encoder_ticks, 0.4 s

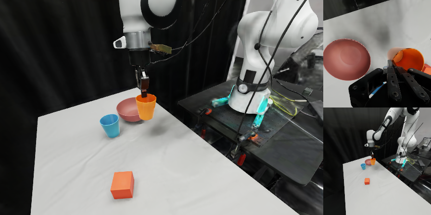R joints -12 1 -12 -139 14 140 -20, 451 -171 187, 6 15 -99, 23 96 16, 3. Camera 649 288 459, -43 -71 -57, -85 53 -3
1914,2055,1913,461,2207,3644,1824,3

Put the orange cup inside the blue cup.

1900,2183,1907,639,2201,3575,1824,0
